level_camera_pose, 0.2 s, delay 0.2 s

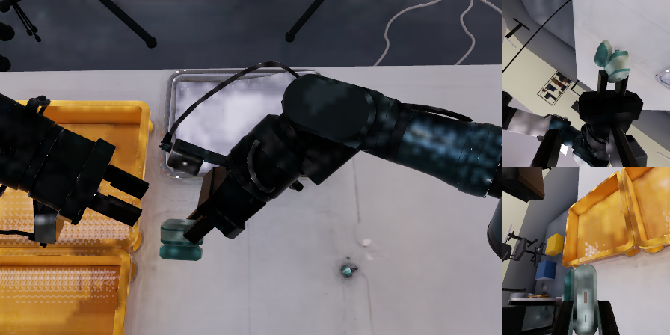R -79 615 167, -70 54 -47, -1 65 76, 22. L -146 519 174, 83 49 -29, -7 59 81, 47. Camera 860, 0 92 39, 100 0 0
R480654292430554453499565576022 L464630293583549471493559581047

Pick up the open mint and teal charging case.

R484636292434557452495561579000 L464630293583549471493559581048
